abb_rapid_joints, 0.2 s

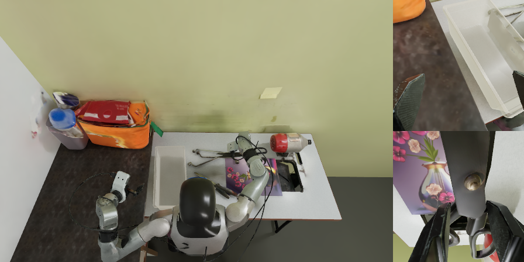R joints -94 -54 92 34 5 23 84, 351 -258 153, 0 -27 -96, 100 -7 2, 32. L joints 48 65 103 -34 -70 78 -54, 161 280 255, 73 -33 -60, -37 -93 5, 82. Camera -152 21 1124, 56 -1 -83, 0 -100 1
T_ROB_R: MoveAbsJ [-94.5,-54.1,91.5,33.9,5.1,23.2,84.2], vmax, fine, tool0;
T_ROB_R: g_MoveTo 32.0;
T_ROB_L: MoveAbsJ [48.0,64.5,102.6,-34.1,-69.8,78.0,-54.4], vmax, fine, tool0;
T_ROB_L: g_MoveTo 82.2;

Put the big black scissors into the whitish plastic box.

T_ROB_R: MoveAbsJ [-100.1,-40.9,91.7,33.8,4.0,14.6,80.1], vmax, fine, tool0;
T_ROB_R: g_MoveTo 0.0;
